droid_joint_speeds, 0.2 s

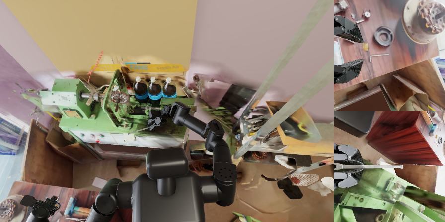R joints -61 -13 75 -61 -15 10 56, 486 113 160, -11 66 -74, 96 27 10, 11. L joints 54 31 62 -93 90 52 30, 39 723 104, 17 38 -91, 91 -41 0, 41. Camera -102 -10 1449, 48 -1 -87, -7 -100 -2

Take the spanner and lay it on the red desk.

[-0.09, -0.54, -0.10, -1.17, -0.12, 0.72, -0.12, 1.00, 0.33, -0.21, 0.10, -0.99, -0.38, 0.16, -0.48, 0.56]
